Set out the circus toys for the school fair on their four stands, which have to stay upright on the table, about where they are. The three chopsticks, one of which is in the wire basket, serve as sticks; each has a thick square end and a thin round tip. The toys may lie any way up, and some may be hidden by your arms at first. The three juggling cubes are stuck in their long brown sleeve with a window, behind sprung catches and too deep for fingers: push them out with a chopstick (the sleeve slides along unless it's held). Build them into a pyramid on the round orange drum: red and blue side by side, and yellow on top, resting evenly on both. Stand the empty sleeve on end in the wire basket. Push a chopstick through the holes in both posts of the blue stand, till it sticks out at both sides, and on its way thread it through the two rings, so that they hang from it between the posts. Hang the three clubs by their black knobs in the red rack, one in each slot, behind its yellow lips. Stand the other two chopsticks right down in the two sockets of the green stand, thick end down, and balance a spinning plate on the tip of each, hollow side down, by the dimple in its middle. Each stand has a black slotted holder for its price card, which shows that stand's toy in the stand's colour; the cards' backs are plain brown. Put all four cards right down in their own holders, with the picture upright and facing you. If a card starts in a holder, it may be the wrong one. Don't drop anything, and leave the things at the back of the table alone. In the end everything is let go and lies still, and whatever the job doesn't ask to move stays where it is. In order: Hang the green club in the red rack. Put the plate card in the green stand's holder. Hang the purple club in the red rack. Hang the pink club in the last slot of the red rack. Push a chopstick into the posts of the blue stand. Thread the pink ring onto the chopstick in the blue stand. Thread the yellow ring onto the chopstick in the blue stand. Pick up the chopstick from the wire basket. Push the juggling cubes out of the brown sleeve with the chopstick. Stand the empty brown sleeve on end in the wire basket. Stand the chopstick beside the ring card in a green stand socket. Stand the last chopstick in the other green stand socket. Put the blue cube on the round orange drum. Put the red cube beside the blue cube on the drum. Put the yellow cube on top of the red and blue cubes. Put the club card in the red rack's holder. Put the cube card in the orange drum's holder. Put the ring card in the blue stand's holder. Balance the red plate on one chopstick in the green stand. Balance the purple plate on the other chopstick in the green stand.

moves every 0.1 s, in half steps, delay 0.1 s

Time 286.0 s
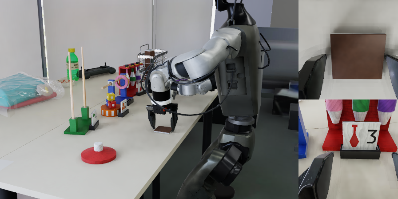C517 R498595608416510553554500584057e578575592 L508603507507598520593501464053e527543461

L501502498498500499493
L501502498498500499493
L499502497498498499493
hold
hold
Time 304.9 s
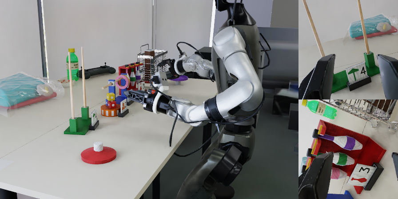C517 R510581621430531565550586513057e584580581 L481572501412485545541522588041e558563461

R543518553481522512500 L489532443509470480500
R538516545485520510500 L492526454507474483500
R542518543485522510500 L491530448507474481500
R551522548481526512500 L491534439508470479500
R542518539485520510500 L494528450507476483500
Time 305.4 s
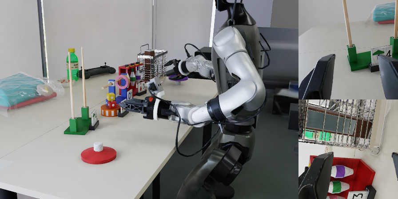C517 R518584631439533572542590495057e585580580 L477578490403495526525513596041e559563461

R545518538487522511500 L494532446507474481500
R556524539484526512500 L492538435508468479500
R566528541481534517500 L492540426508462475500
R564526533482532515500e498506471 L493540429508462475500
R545518519490522510500 L498526452507474481500
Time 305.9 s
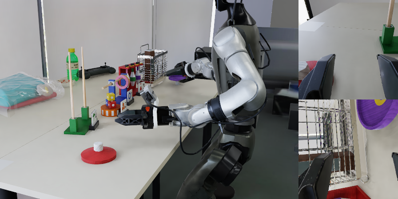C517 R529589640451537579528592474057e586581577 L474585477400509502502505600041e560563461

R538514510491520508500 L499522462506476485500
R533508503492520509500 L498518464505478484500
R534510501492520509500 L498518464505478484500
R522502501497512505500 L502514476503486488500
R512500500 L503510479503486490500
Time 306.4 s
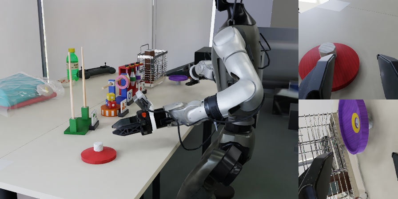C517 R537592642462541583515591462057e585582572 L473589468403521484484501599041e558563461

R505498499 L502510480503484490500
L501508482504484489500
L503508483504484489500
L505508484502488489500
L505508484504480486500
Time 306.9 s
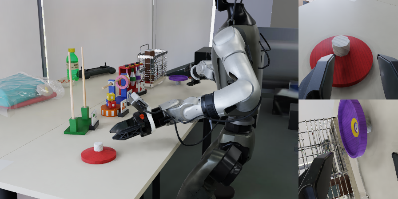C517 R538592642463541584514591462057e585582571 L472591464408529474472498596041e556563461

Re492502493 L503508483507470481500e483512509
Re492502493 L503506490504478486500
L507504492501490491500
L508502493
L506500497
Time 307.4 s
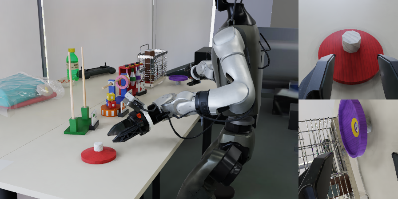C517 R538592642463540584515591462057e585582570 L472593462415538463459498591041e553565462

L505500499
L505500499
L504500498
hold
hold
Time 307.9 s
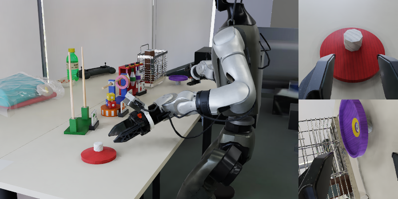C517 R538592642463540584515592463057e585582570 L473593462416538462459499591041e554565462

hold
hold
hold
L488506493
L476512486
L467516481
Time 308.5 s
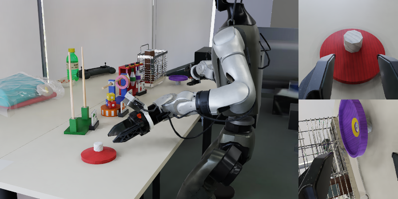C517 R538592642463540584515592462057e584582570 L471593462415538463459499591041e553565462

L471516483
L476516486
L483514490
L484510491
L485506494
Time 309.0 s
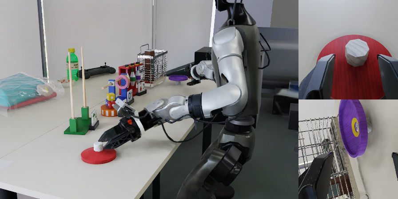C517 R538592642463540584515591462057e584582570 L466596458416538462459498591041e549567464

L483506493
L486504496
L489502496
L488502497
L489500498
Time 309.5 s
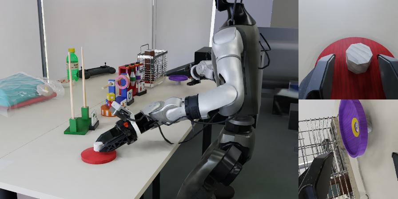C517 R538592642463540584515591462057e584582570 L464597457416538462459499591041e546567465

L494500499
hold
L497498501
L497498501
L497498501
L497498501
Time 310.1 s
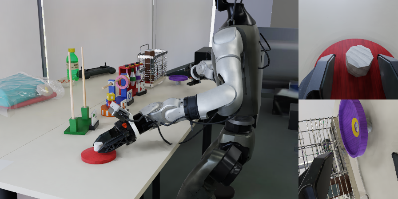C517 R538592642463540584515591462057e584582570 L463598457416538462459499591041e546567465

L497498501
hold
L497498501499500502471
L499498502500500500471
L500498500500500500484
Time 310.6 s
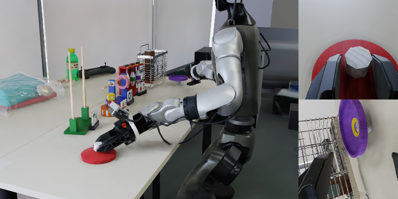C517 R538592642463540584515591462057e584582570 L463597457415538462459499591026e546567465

L500500500500500500490
L500500500500500500490
L500500500500500500490
L500476500
L502452501
L497430521502506501490
L494422543502514501490
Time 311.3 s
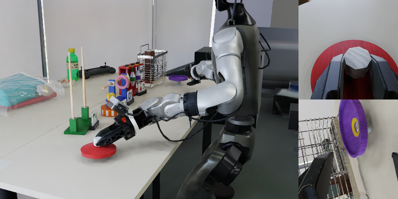C517 R538592642463540584515591462057e584582570 L463592458415537463460500592023e545565463

L493428560503528499490
L493438568503536499490
L491442576503540499490
L488442581502542501490
L488436584502542501490
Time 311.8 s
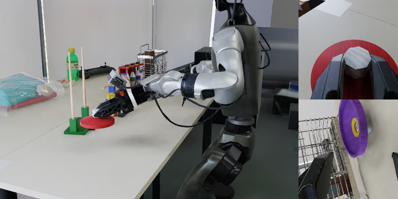C517 R538592642463540584515591462057e584582570 L460577471409537484483500599023e543556458

L490434585503542499490
L488422588503542499490
L488418588503542499490
L490412585503540499490
L492412581504540498490
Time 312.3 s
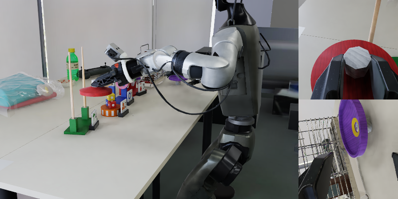C517 R538592642463540584515591462057e584582570 L457560491408537515517502599023e536545457

L492408574504538498490e457446514
L491410571503538495490e457444521
L493422560502540492490
L492434549499538490490
L493458533500526488490
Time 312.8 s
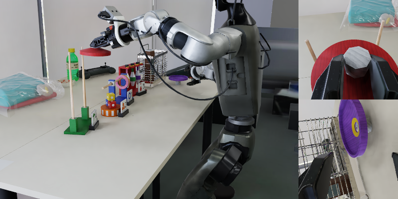C517 R538592642463540584515591462057e584582570 L456535510418533546550502587023e526532461

L492478521498518487490
L493504505495506488490
L493506496497500494490
L494506494
L495496497
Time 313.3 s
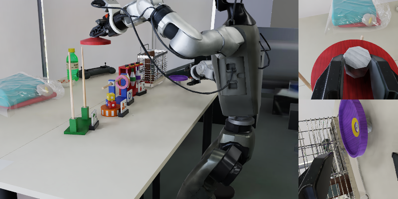C517 R538592642463540584515591462057e584582570 L455531515425538554559502580023e521529465

L497494498
L497494498
L498494499
L500494500
L500494500
